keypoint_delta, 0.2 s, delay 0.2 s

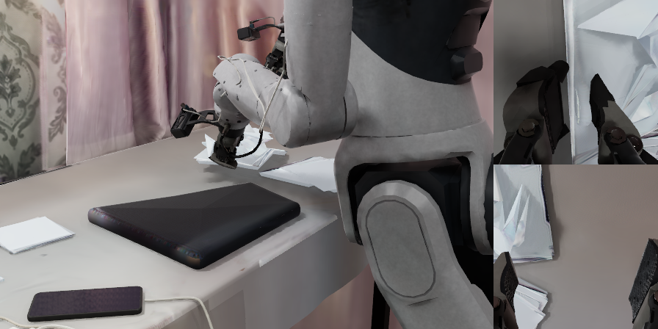R 58 286 1623, -40 91 2, 36 14 92, 88. L -45 409 1363, -12 79 59, 32 -54 78, 14. Camera 451, 0 30 96, 100 0 0

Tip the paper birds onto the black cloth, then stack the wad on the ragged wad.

R500500500499500496502501504 L495469491501493506511481530
